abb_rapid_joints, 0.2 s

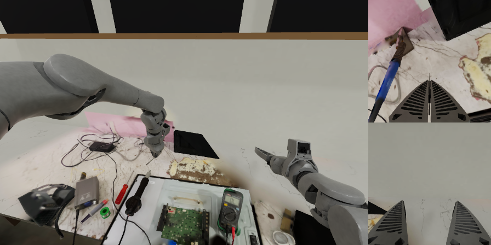R joints -70 2 15 -155 6 -67 -2, 529 -356 204, 91 -19 -38, -21 -98 0, 119. L joints -53 12 139 -62 -124 47 14, 675 181 49, 34 13 -93, -51 -80 -30, 1. Base. Camera 44 23 627, 87 -1 -50, -1 -100 0
T_ROB_R: MoveAbsJ [-70.0,1.6,14.6,-155.0,5.6,-67.2,-1.7], vmax, fine, tool0;
T_ROB_R: g_MoveTo 119.2;
T_ROB_L: MoveAbsJ [-53.5,11.6,139.4,-61.5,-123.8,47.0,13.6], vmax, fine, tool0;
T_ROB_L: g_MoveTo 1.0;
Set_base [0.0,0.0,0.0];

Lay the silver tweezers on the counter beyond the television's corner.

T_ROB_R: g_MoveTo 119.1;
T_ROB_L: MoveAbsJ [-52.8,10.5,140.6,-60.2,-123.9,46.5,12.8], vmax, fine, tool0;
T_ROB_L: g_MoveTo 0.0;
